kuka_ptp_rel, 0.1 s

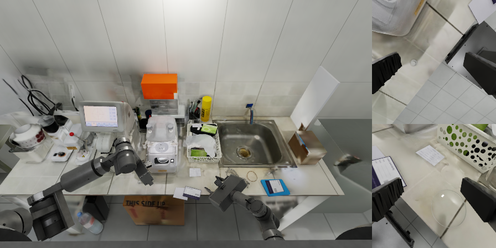R joints 88 -113 -62 -83 20 38 -80, 477 -143 64, 63 42 -65, 66 -74 16, 76. L joints 54 79 -37 -86 -30 98 -14, 488 191 121, 9 -13 -99, -81 -59 0, 84. Torso joints 307. Base. Camera 55 -1 937, 70 -1 -71, 0 -100 0

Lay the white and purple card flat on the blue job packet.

R: PTP_REL {A1 2.96, A2 -0.46, A3 -1.02, A4 -1.08, A5 -9.03, A6 6.87, A7 3.68}
R: GRIP(74.2)
L: GRIP(83.0)
